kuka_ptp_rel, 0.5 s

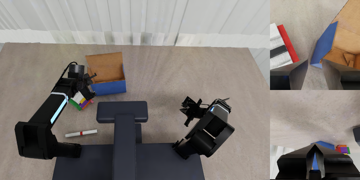R joints -46 86 44 -57 -44 -101, 224 -306 134, 43 55 -71, -78 62 1, 0. L joints -8 83 59 -30 -8 148, 378 233 205, 59 8 -80, 41 -89 21, 25. Camera -97 -32 945, 49 -2 -87, -2 -100 1

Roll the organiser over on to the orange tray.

L: PTP_REL {A1 8.84, A2 4.10, A3 3.28, A4 -6.04, A5 8.53, A6 -25.97}
L: GRIP(31.2)
